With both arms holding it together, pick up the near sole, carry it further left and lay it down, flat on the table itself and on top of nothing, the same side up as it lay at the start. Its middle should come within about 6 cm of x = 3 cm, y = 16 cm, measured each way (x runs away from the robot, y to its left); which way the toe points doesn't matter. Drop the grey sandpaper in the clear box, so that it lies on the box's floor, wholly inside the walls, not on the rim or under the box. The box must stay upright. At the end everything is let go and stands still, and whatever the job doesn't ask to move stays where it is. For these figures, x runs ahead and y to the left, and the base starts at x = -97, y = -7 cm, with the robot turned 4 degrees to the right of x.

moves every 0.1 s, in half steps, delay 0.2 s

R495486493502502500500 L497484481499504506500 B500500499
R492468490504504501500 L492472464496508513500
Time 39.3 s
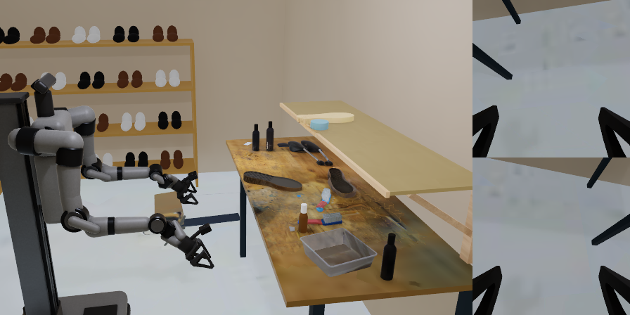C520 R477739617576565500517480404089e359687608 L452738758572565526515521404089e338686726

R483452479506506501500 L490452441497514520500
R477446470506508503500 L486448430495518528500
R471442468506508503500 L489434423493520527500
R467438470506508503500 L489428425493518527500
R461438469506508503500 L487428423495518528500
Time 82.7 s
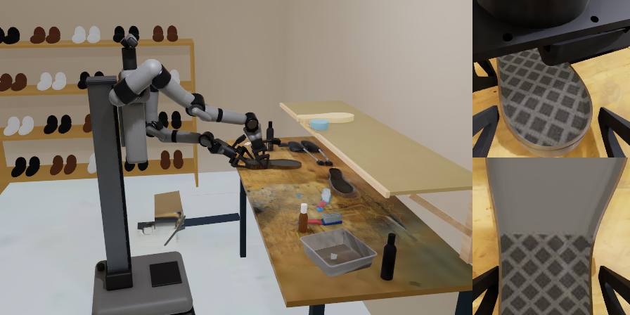C520 R535701772530595504512500401088e455617743 L519698771588543478475501403089e395661802

R496430501500500502500 L471430499
R494446499500498498500 L478454497
R492446498e531370481 L474466496e473480491
R496438491e524390479 L464466497e465496493
R515444498499498494500e508446492 L474476498
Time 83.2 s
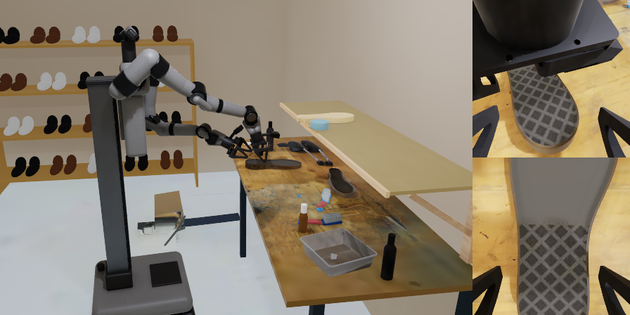C520 R532693773528596505513501401088e457604742 L516686771588541478475501403089e392654803

R515470498 L487502501
L494512501
R495502503 L494510501
R497502503 L494510501
R498500501 L494510501
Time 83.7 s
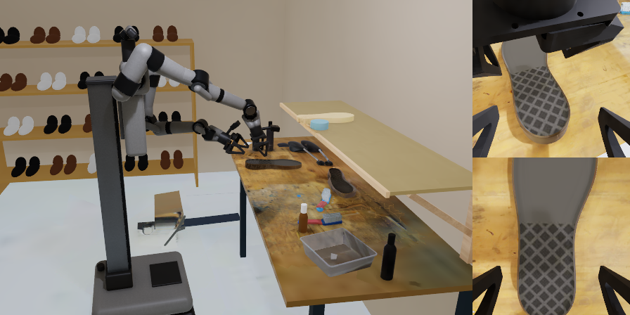C520 R533685771531595504513500401088e460591739 L513681770589541478476500403089e388654802

L496506499
L498504500
hold
hold
hold
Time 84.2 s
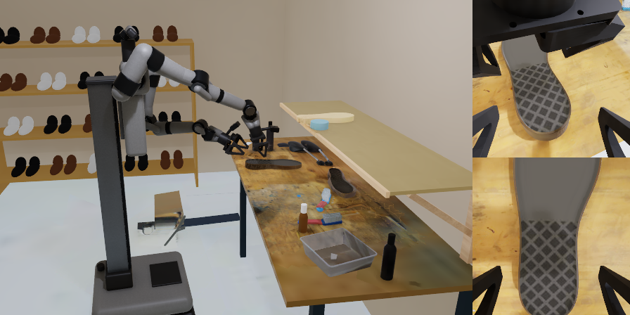C520 R533686772531595504514500401088e460592739 L512682771588542478476501403089e388654802

hold
hold
hold
hold
hold
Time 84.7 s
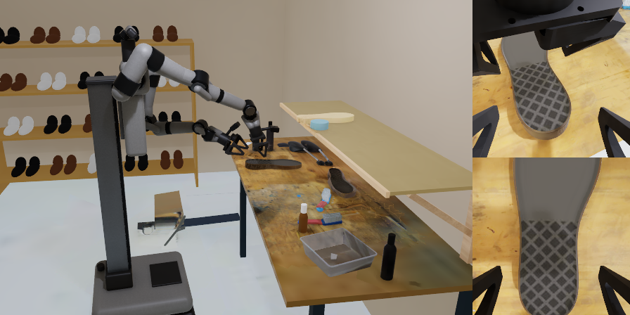C520 R533686772531595504514500401088e460592739 L512682771588542478476501403089e388654802

hold
hold
hold
hold
hold
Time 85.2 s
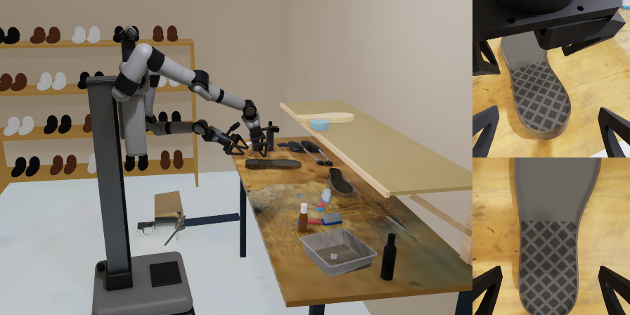C520 R533686772531595504514500401088e460592739 L512682771588542478476501403089e388654802

hold
hold
hold
hold
hold
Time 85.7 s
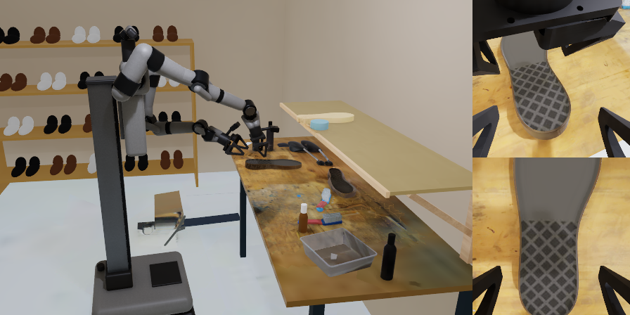C520 R533686772531595504514500401088e460592739 L512682771588542478475501403089e388654802

done
